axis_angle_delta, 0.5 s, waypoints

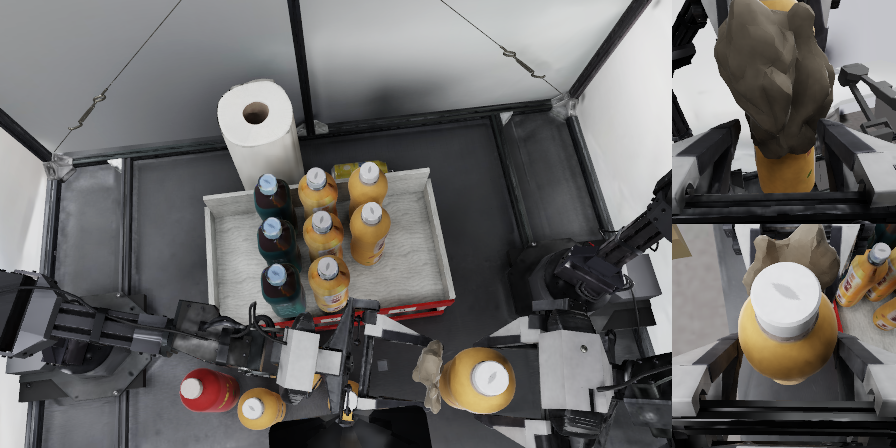R -167 -153 494, 14 68 -72, 98 -19 2, 65. L -153 -105 452, -25 -96 9, -97 24 -10, 58. Camera -180 -4 1062, 34 -2 -94, -12 -99 -2

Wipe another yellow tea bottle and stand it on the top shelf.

right position: 0.5 -0.2 0.2; rotation: 0.97 -0.22 -0.13 3.6; gripper: 2.4
left position: -0.2 -0.4 -9.2; rotation: 0.94 0.00 -0.35 1.5; gripper: 1.7
